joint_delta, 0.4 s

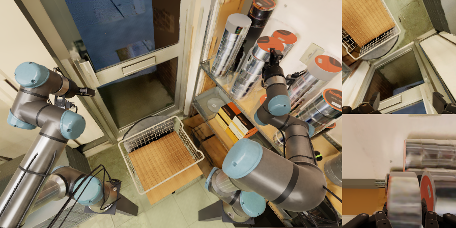R joints 59 -96 123 -207 -65 -90, 597 -427 414, 99 -10 0, 0 0 -100, 51. L joints 73 -127 112 -102 -81 -16, 369 427 314, 47 1 -88, -3 100 0, 88. Camera -119 11 966, 54 1 -84, 6 -100 2

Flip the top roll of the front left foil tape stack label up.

R496530531439504500517
